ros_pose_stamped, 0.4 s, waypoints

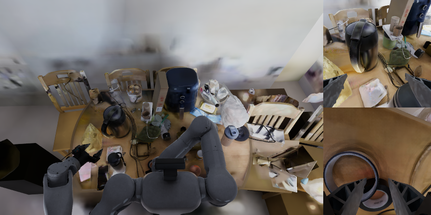R 188 87 40, 15 19 -97, -32 94 14, 30. L 249 403 305, 75 -32 -57, -37 -93 3, 83. Camera -148 17 1300, 55 2 -83, -1 -100 -2
right_pose: {position: {x: 0.1881, y: 0.0870, z: 0.0398}, orientation: {x: -0.153, y: 0.981, z: 0.084, w: 0.090}}
right_gripper: {position: 0.0301}
left_pose: {position: {x: 0.2486, y: 0.4025, z: 0.3055}, orientation: {x: 0.873, y: -0.160, z: 0.450, w: 0.099}}
left_gripper: {position: 0.0826}

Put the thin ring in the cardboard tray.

right_pose: {position: {x: 0.1878, y: 0.0894, z: 0.0298}, orientation: {x: -0.154, y: 0.980, z: 0.083, w: 0.089}}
right_gripper: {position: 0.0297}
